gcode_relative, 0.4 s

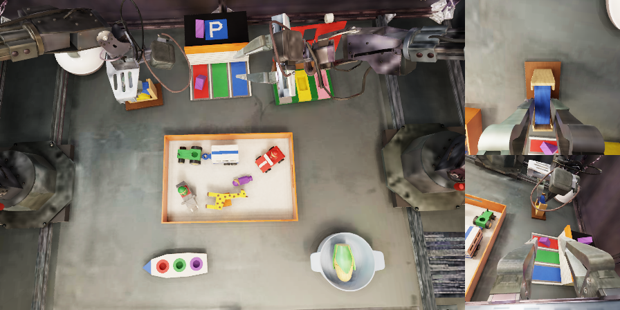R 204 -37 168, 7 93 -37, 93 8 36, 33. L 219 214 65, 0 -1 -100, 99 12 0, 19. Camera -108 -17 725, 22 1 -98, -4 -100 -2

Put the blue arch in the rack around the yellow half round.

T1 G91 G1 X0.0 Y0.0 Z0.0 A0.0 B0.0 C0.0 S33.4
T2 G91 G1 X0.0 Y-0.9 Z-6.8 A0.2 B-0.6 C0.5 S7.6
